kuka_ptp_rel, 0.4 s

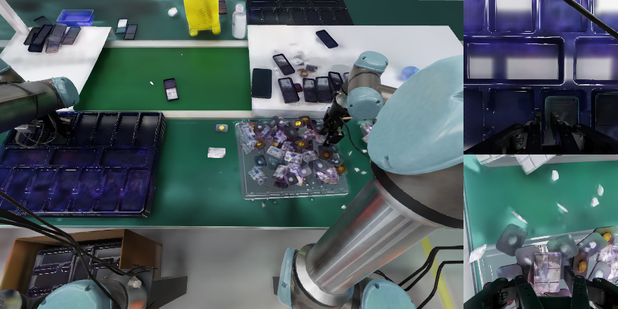R joints 70 -70 110 -121 -90 -105, 513 -353 31, -16 7 -98, -98 8 16, 55. L joints 107 -64 102 -128 -90 17, 526 605 39, 0 0 -100, 0 100 0, 18. Camera 75 2 741, 46 -1 -89, 0 -100 1

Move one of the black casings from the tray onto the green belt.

R: GRIP(13.7)
L: PTP_REL {A1 0.04, A2 -0.25, A3 0.36, A4 -0.53, A5 -0.10, A6 0.03}
L: GRIP(0.0)
